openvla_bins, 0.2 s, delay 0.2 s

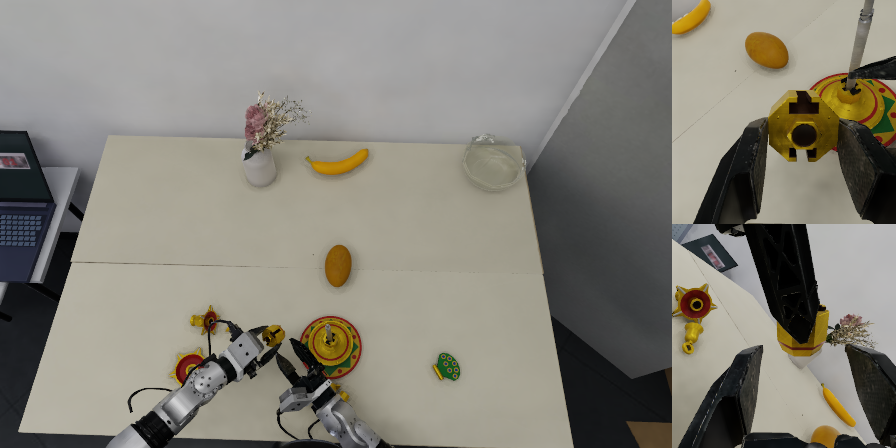R -102 259 965, -65 -74 20, 57 -64 -52, 50. L -135 234 966, 64 -35 69, 64 74 -21, 38. Camera 1107, -2 -46 -89

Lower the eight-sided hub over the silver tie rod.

125 124 130 127 128 128 158 128 128 128 128 128 128 0
